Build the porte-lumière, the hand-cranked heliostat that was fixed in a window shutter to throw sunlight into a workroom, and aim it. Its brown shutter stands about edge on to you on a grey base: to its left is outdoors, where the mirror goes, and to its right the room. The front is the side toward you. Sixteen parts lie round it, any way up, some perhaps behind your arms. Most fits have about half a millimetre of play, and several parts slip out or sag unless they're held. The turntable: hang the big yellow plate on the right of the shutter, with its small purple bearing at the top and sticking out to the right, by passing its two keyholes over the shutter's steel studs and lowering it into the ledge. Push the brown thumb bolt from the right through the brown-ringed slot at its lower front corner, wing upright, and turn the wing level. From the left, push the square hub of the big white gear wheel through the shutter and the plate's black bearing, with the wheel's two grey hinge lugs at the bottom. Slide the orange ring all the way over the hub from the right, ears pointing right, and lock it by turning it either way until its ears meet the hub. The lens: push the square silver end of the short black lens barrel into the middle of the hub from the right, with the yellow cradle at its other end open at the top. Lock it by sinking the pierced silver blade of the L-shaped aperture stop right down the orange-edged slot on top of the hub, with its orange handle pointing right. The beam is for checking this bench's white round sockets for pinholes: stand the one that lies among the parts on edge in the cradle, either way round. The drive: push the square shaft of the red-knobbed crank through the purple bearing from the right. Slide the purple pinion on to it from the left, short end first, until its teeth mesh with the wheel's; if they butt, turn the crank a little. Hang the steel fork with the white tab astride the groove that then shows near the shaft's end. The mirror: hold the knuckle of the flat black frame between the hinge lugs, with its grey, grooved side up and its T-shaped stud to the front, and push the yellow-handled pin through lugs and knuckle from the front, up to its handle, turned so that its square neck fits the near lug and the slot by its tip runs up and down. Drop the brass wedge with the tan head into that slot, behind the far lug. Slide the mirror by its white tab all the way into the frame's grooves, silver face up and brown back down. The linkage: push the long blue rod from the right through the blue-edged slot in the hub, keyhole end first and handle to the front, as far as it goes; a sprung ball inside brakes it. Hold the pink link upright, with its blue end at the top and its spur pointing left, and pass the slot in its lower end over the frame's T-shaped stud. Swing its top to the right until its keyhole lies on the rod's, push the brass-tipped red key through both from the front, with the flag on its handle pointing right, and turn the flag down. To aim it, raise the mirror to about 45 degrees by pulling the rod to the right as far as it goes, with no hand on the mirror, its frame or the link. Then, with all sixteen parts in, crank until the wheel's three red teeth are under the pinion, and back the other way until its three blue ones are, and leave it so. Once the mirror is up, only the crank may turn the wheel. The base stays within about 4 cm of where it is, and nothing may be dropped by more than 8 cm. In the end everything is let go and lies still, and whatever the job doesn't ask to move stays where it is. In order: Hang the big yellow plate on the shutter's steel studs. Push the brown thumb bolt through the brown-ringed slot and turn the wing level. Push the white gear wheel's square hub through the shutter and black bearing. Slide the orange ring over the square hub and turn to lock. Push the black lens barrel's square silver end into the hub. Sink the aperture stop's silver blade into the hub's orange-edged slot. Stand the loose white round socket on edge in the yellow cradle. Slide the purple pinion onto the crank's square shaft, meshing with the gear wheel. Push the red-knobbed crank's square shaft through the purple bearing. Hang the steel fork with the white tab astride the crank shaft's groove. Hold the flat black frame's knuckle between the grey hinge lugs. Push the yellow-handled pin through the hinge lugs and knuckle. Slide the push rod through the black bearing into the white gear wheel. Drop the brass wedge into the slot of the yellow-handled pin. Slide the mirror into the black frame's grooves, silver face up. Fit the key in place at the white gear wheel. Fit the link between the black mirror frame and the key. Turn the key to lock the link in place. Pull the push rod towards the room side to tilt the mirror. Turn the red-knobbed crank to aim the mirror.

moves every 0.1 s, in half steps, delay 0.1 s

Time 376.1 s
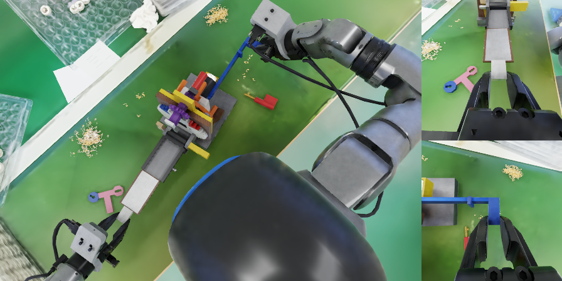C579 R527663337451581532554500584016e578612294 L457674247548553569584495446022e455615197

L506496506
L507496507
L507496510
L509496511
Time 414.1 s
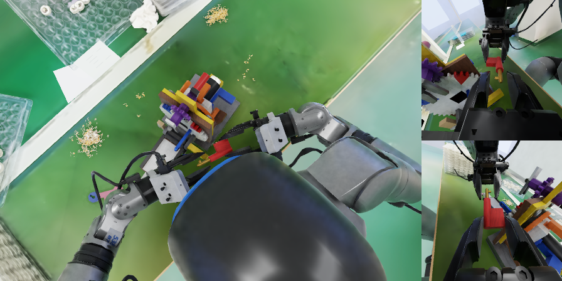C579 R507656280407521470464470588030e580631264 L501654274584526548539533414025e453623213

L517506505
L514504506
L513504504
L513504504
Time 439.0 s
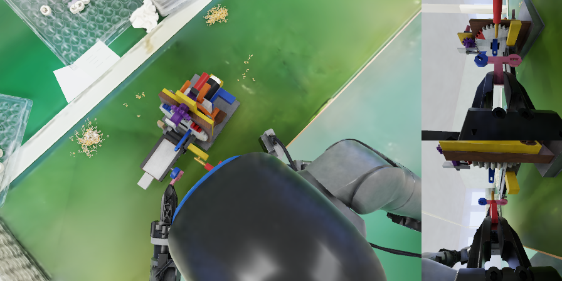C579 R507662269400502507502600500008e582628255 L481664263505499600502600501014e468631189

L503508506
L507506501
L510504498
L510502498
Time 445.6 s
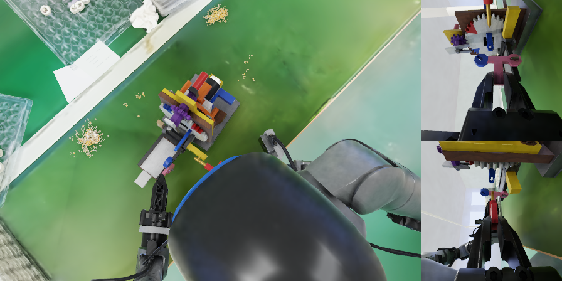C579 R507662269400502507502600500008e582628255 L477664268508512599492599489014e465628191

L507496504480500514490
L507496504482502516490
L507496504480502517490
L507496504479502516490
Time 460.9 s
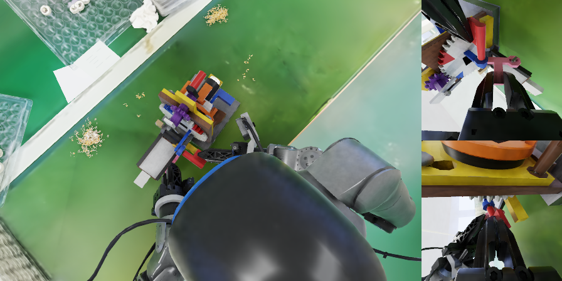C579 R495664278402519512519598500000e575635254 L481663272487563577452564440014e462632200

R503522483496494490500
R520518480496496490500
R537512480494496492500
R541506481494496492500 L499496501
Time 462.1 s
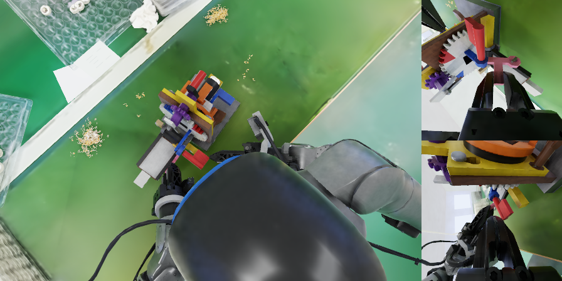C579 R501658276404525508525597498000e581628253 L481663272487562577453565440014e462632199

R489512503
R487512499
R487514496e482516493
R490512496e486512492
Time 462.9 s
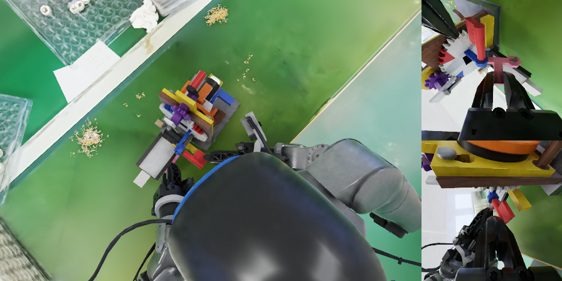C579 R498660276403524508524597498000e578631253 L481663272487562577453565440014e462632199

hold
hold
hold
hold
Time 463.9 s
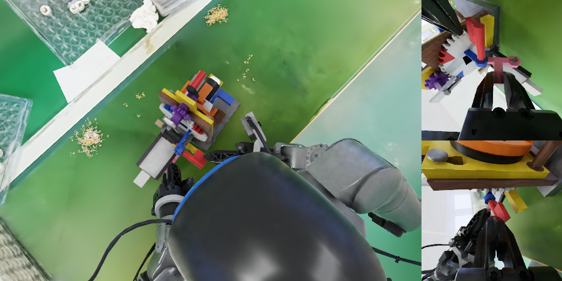C579 R498662277404525508525597498000e578632253 L481663272487562577453565440014e462632199

R499512496
R496512496
R493512499
R492512500
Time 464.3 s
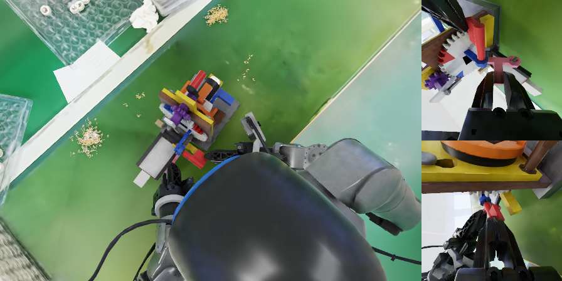C579 R498664277404525509525597498000e577633253 L481663272487562577453565440014e462632199

R493514499
R494516494
R494518492
R496520487
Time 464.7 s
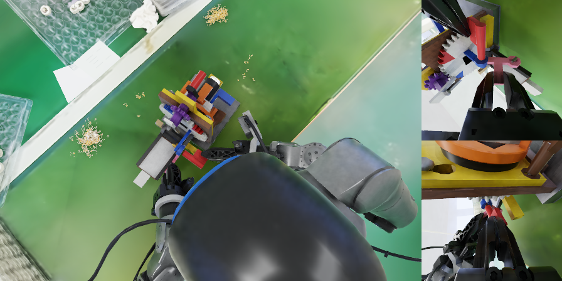C579 R497664278403522509522598499000e575634254 L481663272487562577453565440014e462632199

R496524484497498494500
R496526482497496494500
R496528479497496492500
R498528479497496489500
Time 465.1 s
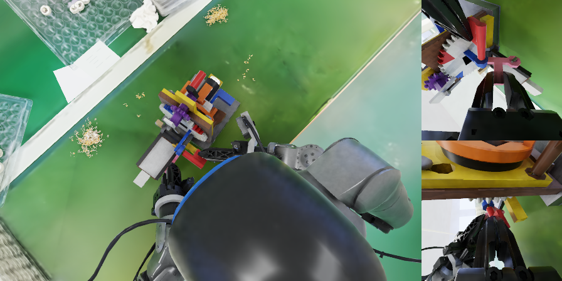C579 R495664278402518511518598499000e574635254 L481663272487562577453565440014e462632199

R501526482497496489500
R504526482496494487500
R504526482496494487500
R504526482496496487500
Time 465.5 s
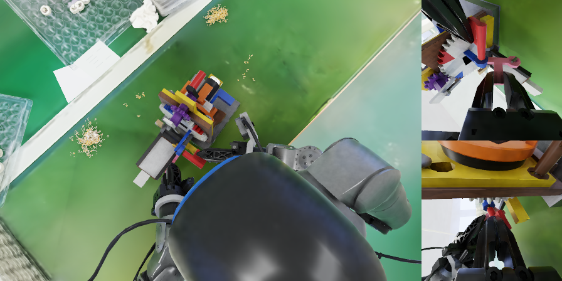C579 R495664278402517511517598500000e574635253 L481663272487562577453564440014e462632200

R504526482496496487500
R504526482496494487500
R504526482496494487500
R504526482496494487500
R521522481496496487500
R537518480496496487500
R544512481496496487500
R538502490498496490500
R525490500501498493500
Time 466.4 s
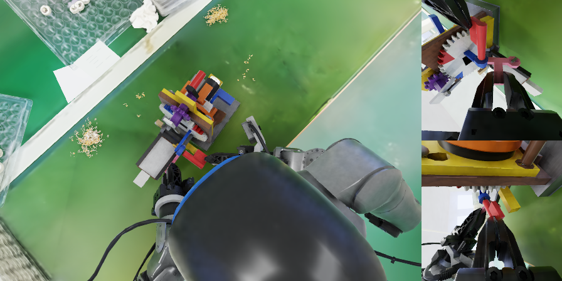C579 R499666276403522509522598499000e577633253 L481664272487562577452564440014e462632199

R516478510504500496500
R499462510500500503500
R493460504494500503500
R487476502493500504500
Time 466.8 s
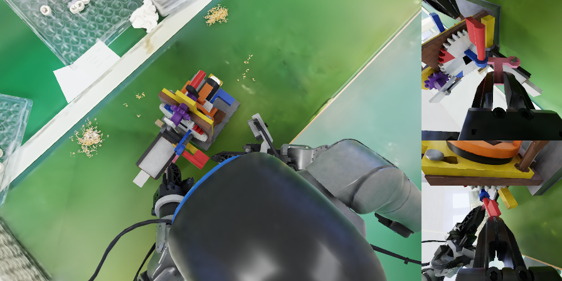C579 R502663276404526508526597500000e579630253 L481663272487562577453565440014e462632199

R486490500
R484502499
R486508497
R490506493
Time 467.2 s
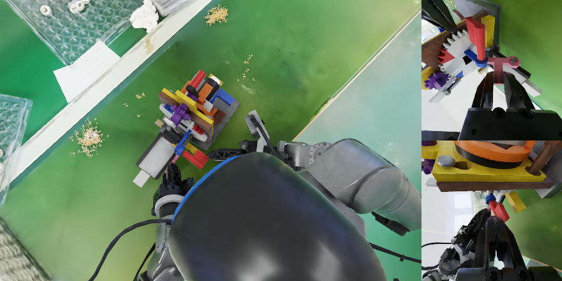C579 R500661277403524508524597499000e579631253 L481663272487562577453565440014e462632199

R496504493
R499502493
R499502493
R499500493
R499500493
R499500493
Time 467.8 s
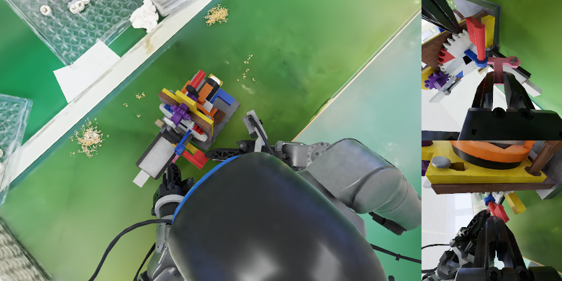C579 R499662277403524508524597498000e578632254 L481663272487562577453565440014e462632199

hold
hold
hold
hold
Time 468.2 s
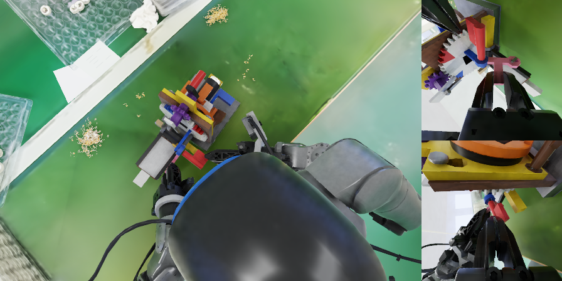C579 R499662277403524508524597498000e578632253 L481663272487562577453565440014e462632199

hold
R497504500
R497508500
R496510499
R497512497
R496512499
R496514499497500500500
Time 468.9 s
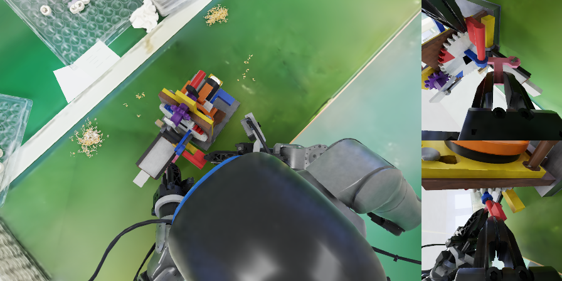C579 R498663276403524508524597498000e577632253 L481663272487562577453565440014e462632199

R494512500
R494512503
R494512503
R493516501
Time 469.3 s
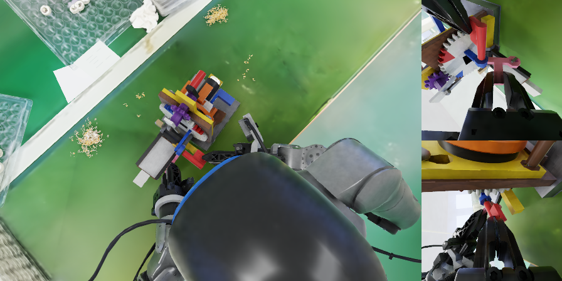C579 R497664277403523508523597497000e576634254 L481663272487562577453565440014e462632199

R494520500
R494522497
R497524494501500493500
R497526492500500492500
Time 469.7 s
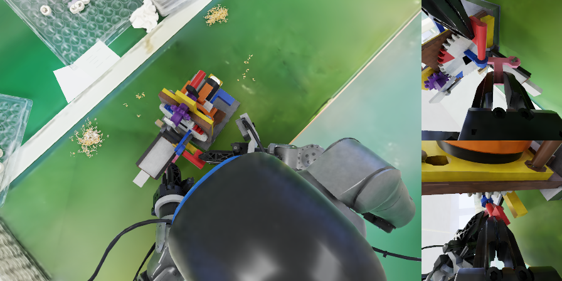C579 R495664277402520508520598497000e575635254 L481663272487562577453565440014e462632199

R497528489498500490500
R497530486498498490500
R501528487500498489500
R504528490498496487500
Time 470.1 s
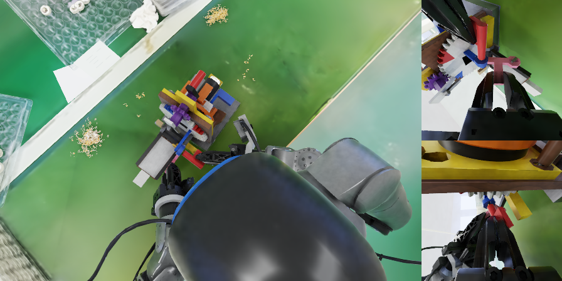C579 R494664277402517510517598498000e574635253 L481664272487562577452564440014e462632200

R500500500500500500500
hold
hold
R501506499
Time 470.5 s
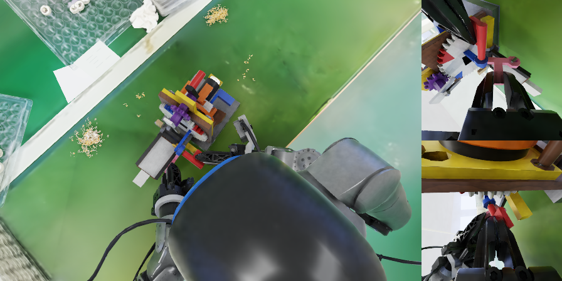C579 R494664277402517511517599499000e574635253 L481664272487562577452564440014e462632200

R501506499
R508498497
R514490494
R521488490
R524488487
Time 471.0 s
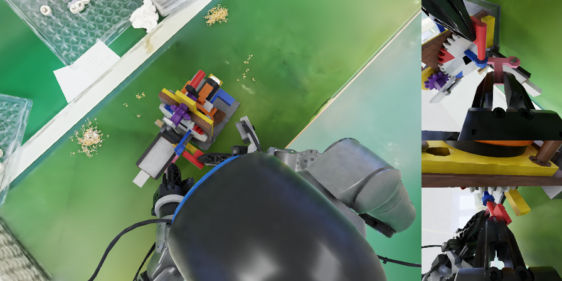C579 R496664275402519510519598499000e575634252 L481663272487562577453565440014e462632200

R521492484
R518496484
R517500486
R513500490
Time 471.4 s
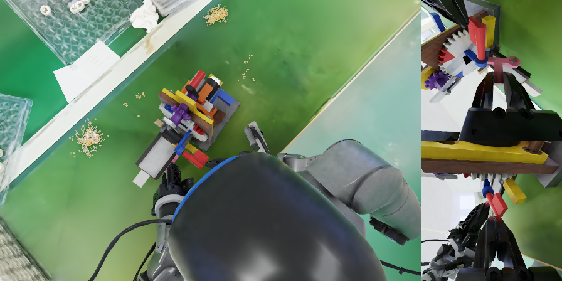C579 R500663273402519510519598497000e578631250 L481663272487562577453565440014e462632199

R506504491
R501508490
R503514489
R500516492
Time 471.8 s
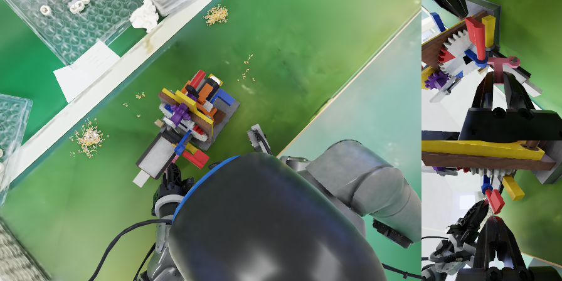C579 R501664271402518510518598498000e578630249 L481663272487562577453565440014e462632199

R497516494
R497510497
R499506499
hold
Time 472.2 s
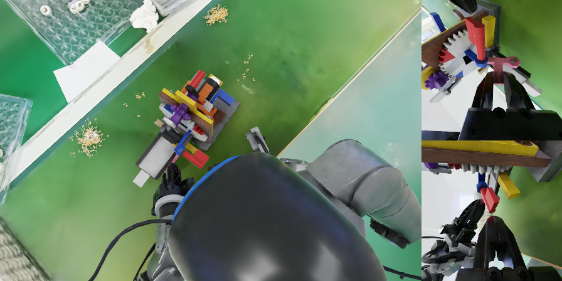C579 R500666271402519510519598498000e577631249 L481663272487562577453565440014e462632199

hold
R496504499
R492504500
R490504502
R490504502
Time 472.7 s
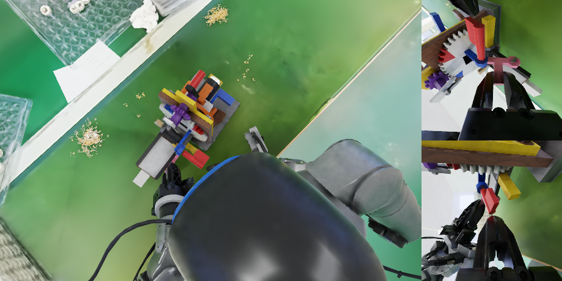C579 R500666271402518510518598498000e577631249 L481663272487562577453565440014e462632199

R492502503
R492502503
R490500504
R490500504
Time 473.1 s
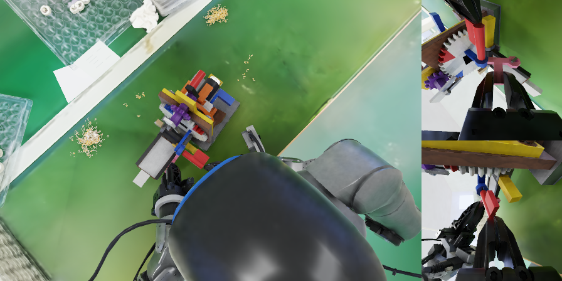C579 R498666272402519510519598499000e576632249 L481663272487562577453565440014e462632199

R493498504
R496498504
R497496503
R497496503
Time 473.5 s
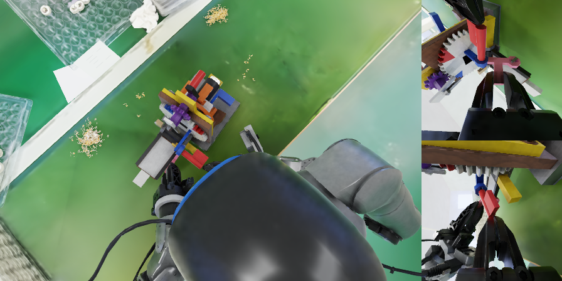C579 R498667271402520509520598499000e576633250 L481663272487562577453565440014e462632199

R497496503
R499496504
hold
hold
R504498499
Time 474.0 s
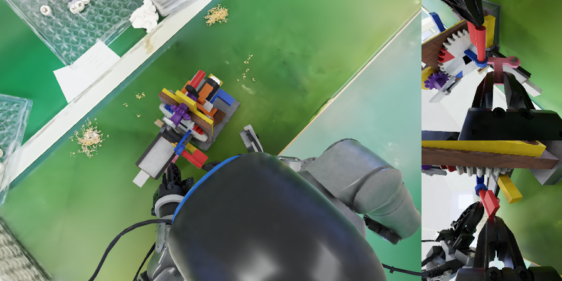C579 R497666272402520509520598498000e576633250 L481663272487562577453565440014e462632199

R510498496
R514492503
R516486507
R509484514
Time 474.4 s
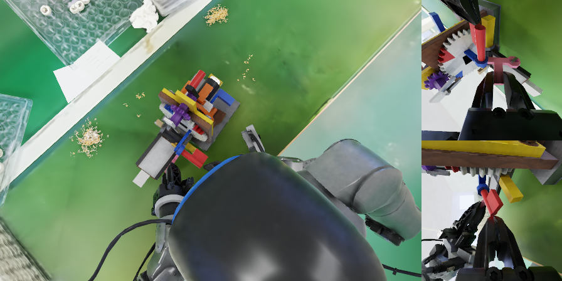C579 R498665272402518510518598498000e576632250 L481663272487562577453565440014e462632199

R504490521
R500494523
R497498520
R497498517
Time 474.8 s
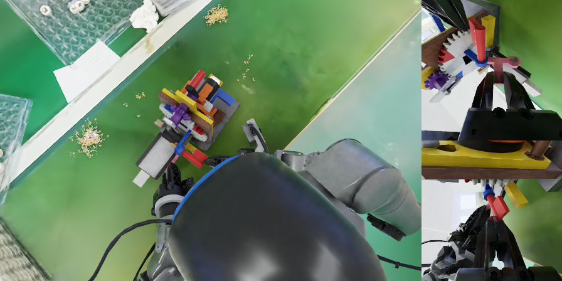C579 R498663275402518510518598498000e577632252 L481663272487562577453565440014e462632199

R497500517
R497504514
R496506513
R500508508
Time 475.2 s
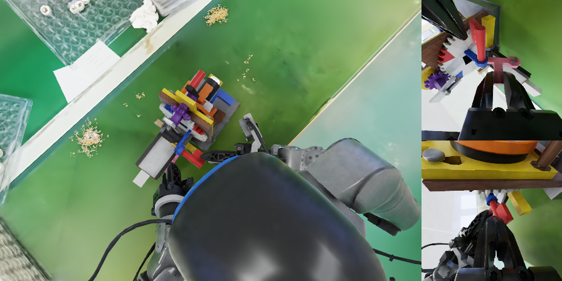C579 R496662277402517509517598498000e576633253 L481663272487562577453565440014e462632199

R503508506
R504506504
R504506504
R504506504
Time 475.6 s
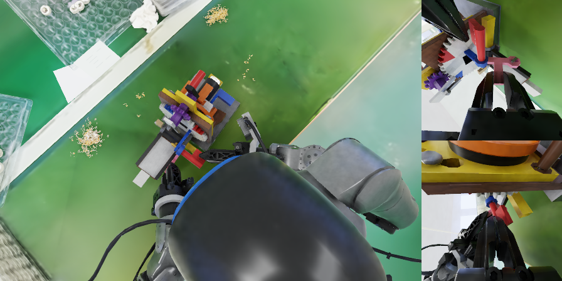C579 R496662277402518509518598498000e576634254 L481663272487562577453565440014e462632199

R504506504
R504504501
R504502501
hold
hold
